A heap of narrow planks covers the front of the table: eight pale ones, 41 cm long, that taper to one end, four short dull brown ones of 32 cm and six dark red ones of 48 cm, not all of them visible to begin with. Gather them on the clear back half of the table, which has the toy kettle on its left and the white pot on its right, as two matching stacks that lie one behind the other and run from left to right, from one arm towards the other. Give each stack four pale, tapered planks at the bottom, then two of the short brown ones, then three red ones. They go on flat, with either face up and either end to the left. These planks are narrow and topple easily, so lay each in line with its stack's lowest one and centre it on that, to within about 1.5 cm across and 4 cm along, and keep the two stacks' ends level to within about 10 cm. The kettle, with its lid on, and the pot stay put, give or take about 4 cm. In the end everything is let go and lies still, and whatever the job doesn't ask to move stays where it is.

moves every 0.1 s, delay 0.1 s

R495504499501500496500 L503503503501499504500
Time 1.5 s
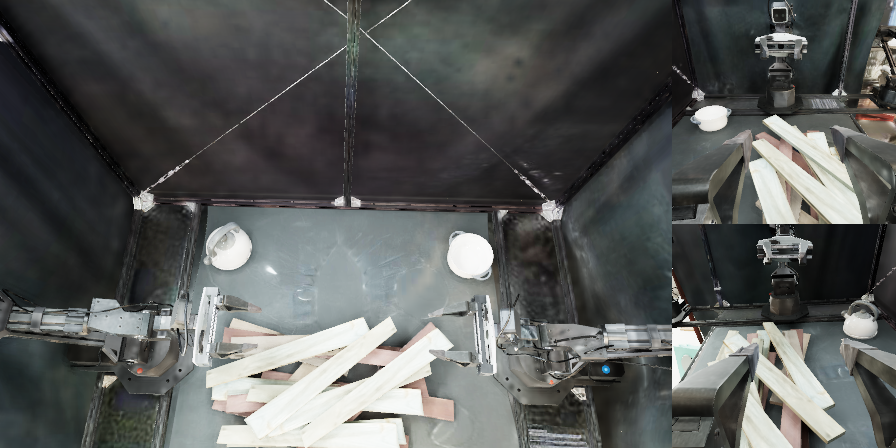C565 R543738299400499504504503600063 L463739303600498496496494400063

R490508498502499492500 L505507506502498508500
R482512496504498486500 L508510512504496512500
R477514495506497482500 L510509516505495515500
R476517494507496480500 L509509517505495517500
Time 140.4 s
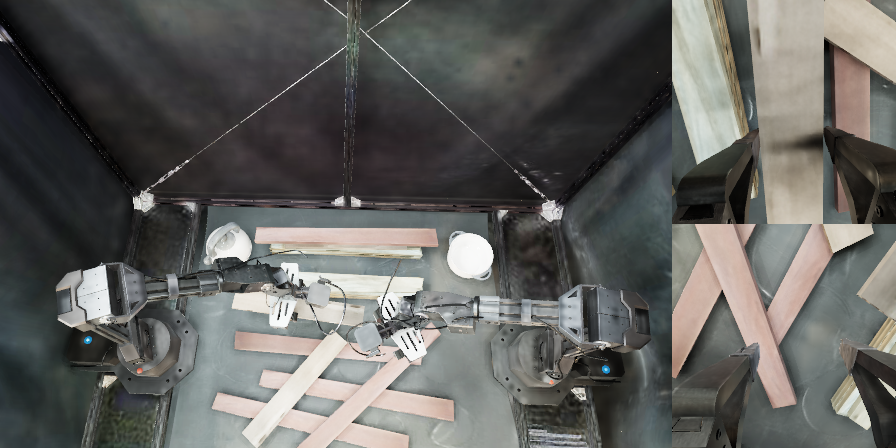C565 R527783302477597488458502591062 L476796328525597496485500401050

R494513464500489500500 L539495526500492499490
R496513471500491498500 L529495521501494499490
R493515473500492498500 L530495521501495499490
R489517472500491498500 L535495522501496498490
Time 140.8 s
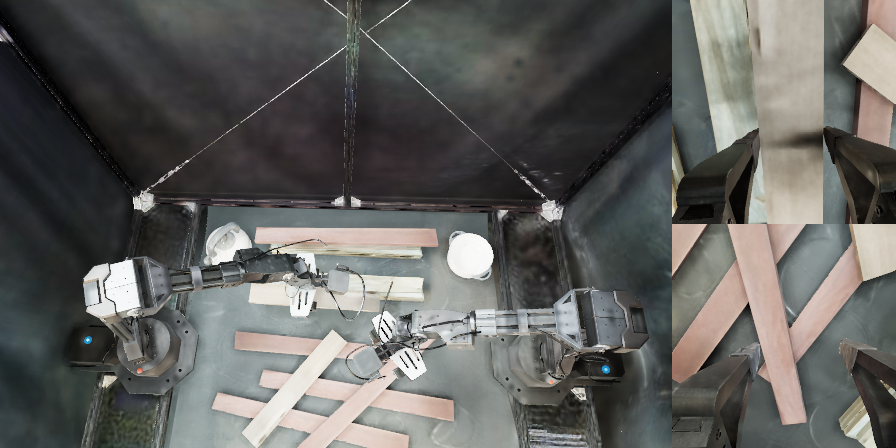C565 R526786292479597485448501586062 L486796334524597498492500400050

R485516470500490499500 L538494524501496498490
R487512475499492500500 L530494521501497498490
R488510479499494500500 L522494517501498498490
R488510482500495500500 L518495514501498498490
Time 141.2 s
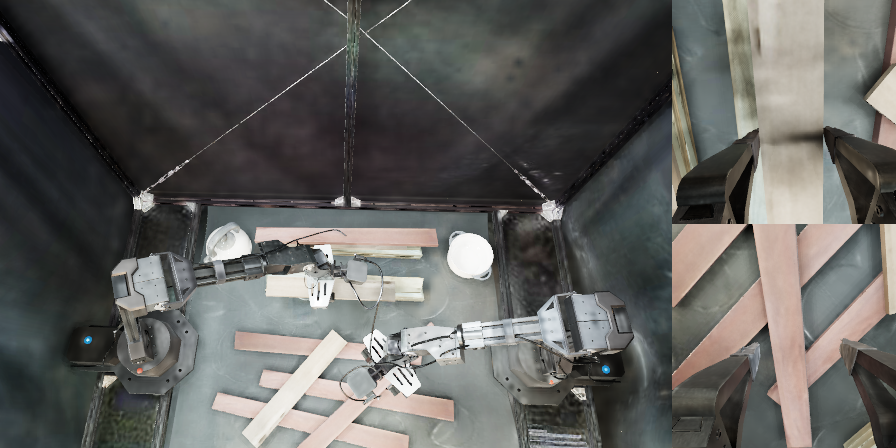C565 R522790284481597483441502581062 L496797339524597499494500400050

R489509482500496500500 L515496512
R490508484500496500500 L514495510
R492507487 L513493509501499497490
R492506490 L511493509501499497490
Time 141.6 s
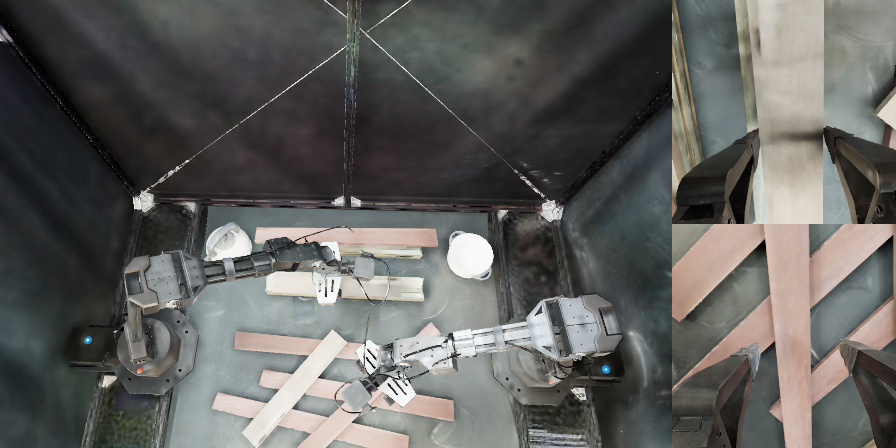C565 R519793280481597482438502578062 L499799341523597499495500400050

R494505490500498500500 L510492509500499497490
R494505491 L510492509501499497490
R494504491 L510492509
R494504491500498500500 L509493508
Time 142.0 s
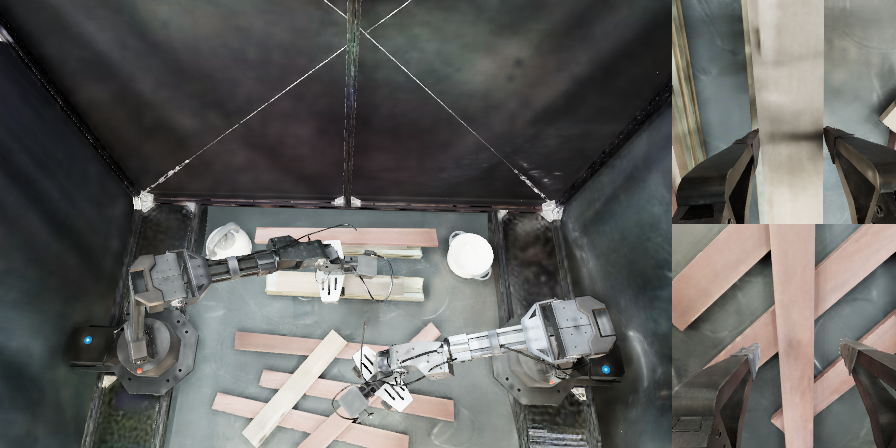C565 R518794277481597482437502577062 L501800342524597499495500400050

R495503494 L508492507
R497502496 L506491507
R497501497 L506491506
R497501497 L505491505
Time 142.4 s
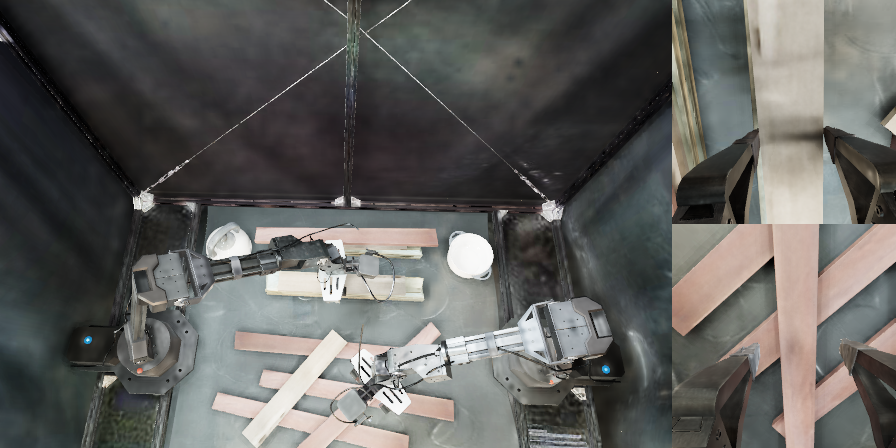C565 R517795276482597482436502577062 L502800343524597499495500400050

R498501497 L505491505
R498502497 L504492504
R498501498 L502494503
L501495502
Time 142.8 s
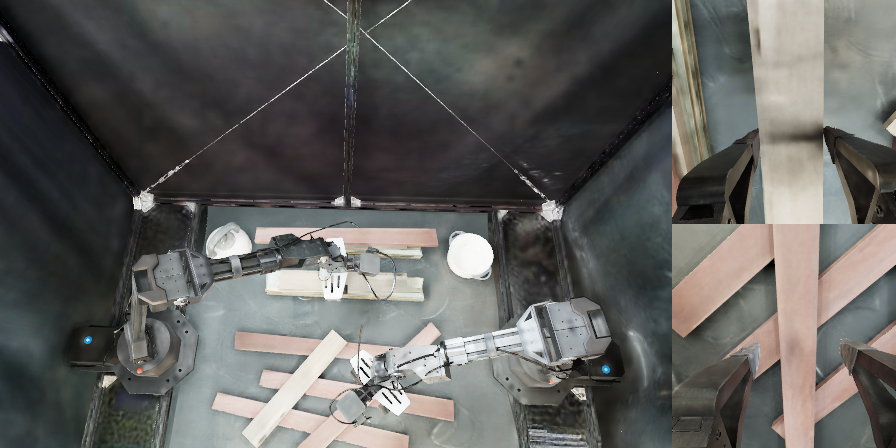C565 R517795276482597482436502577062 L503799344525597499495500400050

L501496501
L501497500
L500497500
L501497500
L500497500
L501497500
L501497500
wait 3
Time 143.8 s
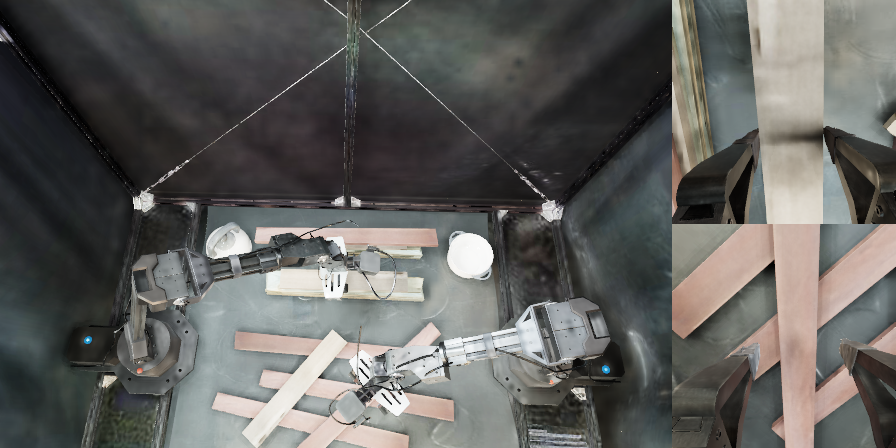C565 R516795275482597482436502577062 L503798344525597500496501400050

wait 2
R499511501 L502506500
R499522502 L503511500
R500523503 L503513500
R504523503 L501516499
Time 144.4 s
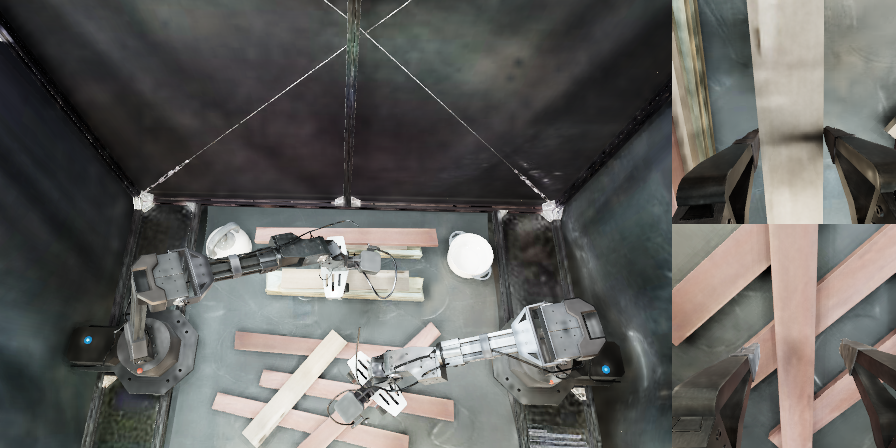C565 R515798275481596482436502576062 L504798345527596500496502400050

R505521502 L499520498
R505520502 L498521497498500503490
R505517503 L496520497498500503490
R505514503 L495520497498499503490
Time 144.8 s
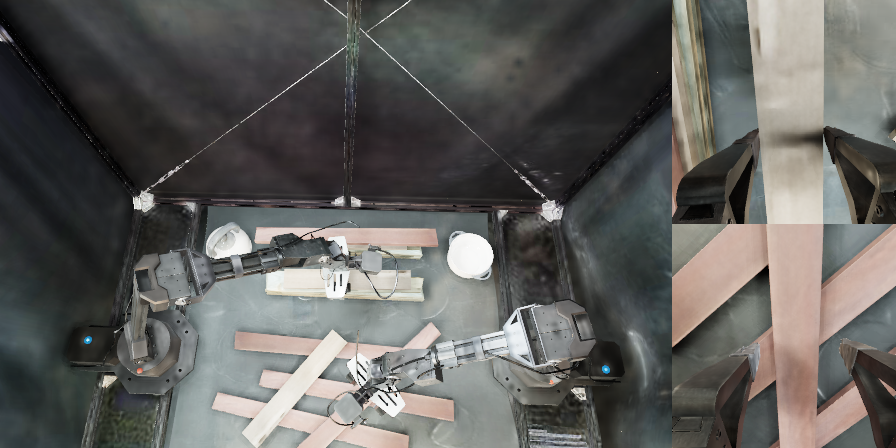C565 R515804275480596482435502576062 L505799345528596501496502400050

R505513503 L495520498499500503490
R505513503 L494522497499500504490
R505513503 L494522497498499504490
R505512503 L493521496498500504490
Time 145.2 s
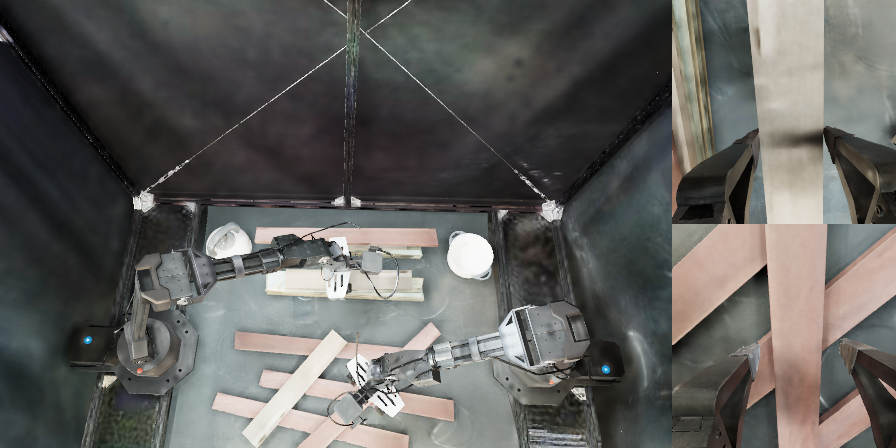C565 R515807275480596482435502576062 L506800345529596501496502400050

R505509503 L493519496498500504490
R505506503 L493518497499500504490
R506505503 L493518497499500504490
R506504503 L493517497498500504490
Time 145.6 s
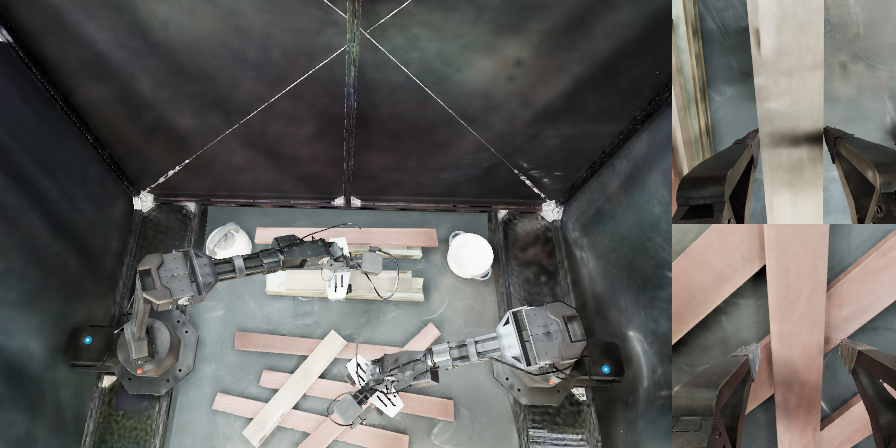C565 R515809275480596482435502576062 L506801345529596501496502400050

R505504503 L493517496498500504490
R505504503 L495512497499500503490
R503502503 L497507498
R503502502 L498505499
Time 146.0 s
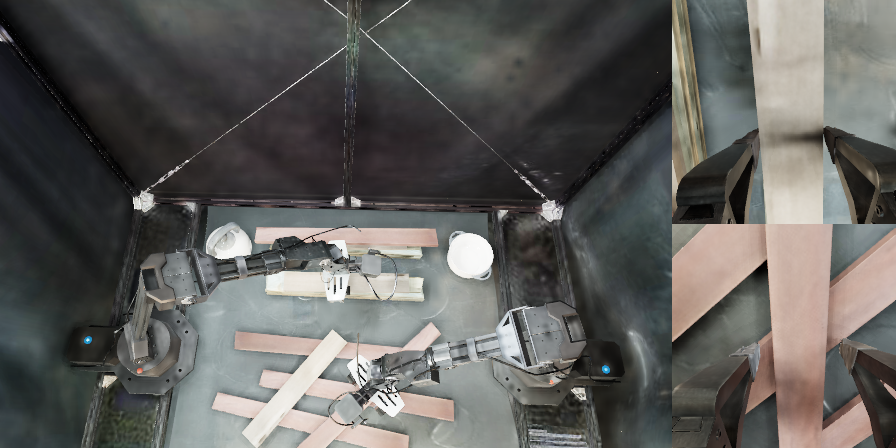C565 R516810275481596482436502576062 L504804344527596500496501400050

L498503498
L499501499
hold
hold
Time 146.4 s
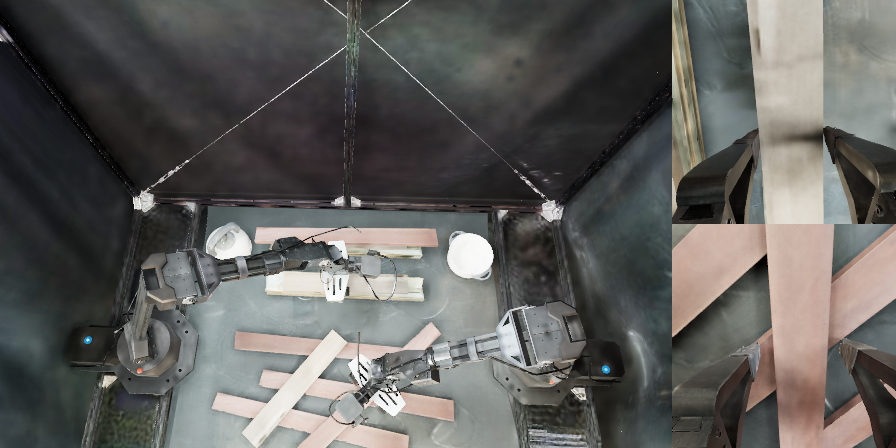C565 R516810276482597482436502577062 L504805344526597500496501400050

R499499500500500501466 L500500500500500500515
R499499500500500501466 L500500500500500500515
R500500500500500500479 L500500500500500500510
R500499499500500500488
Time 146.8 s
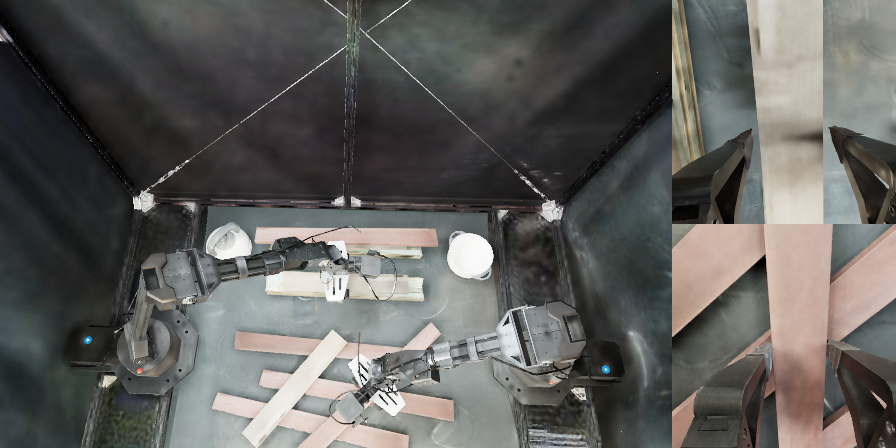C565 R516810276481597482436502577041 L504805344526597500496501400062

R500499499500500500488
R500500500500500500488
hold
R500486500 L499487500
R500473499 L499475500
R499451502500504501490 L486459496500495499500
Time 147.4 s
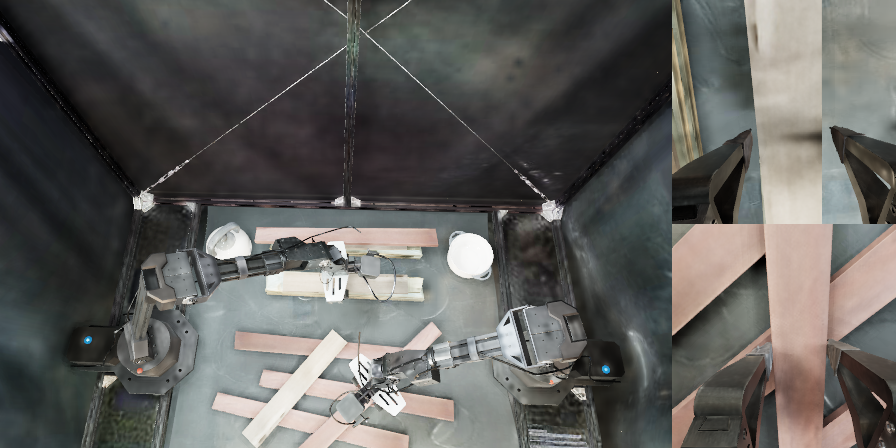C565 R517809276483597482435503576041 L503805344524597499496500400062

R495434504500508502490 L476443494501491497500
R497432518500511503490 L462444490501488497500
R499436532500513503490 L454453486501487498500
R501455543500513503490 L456463486501488499500
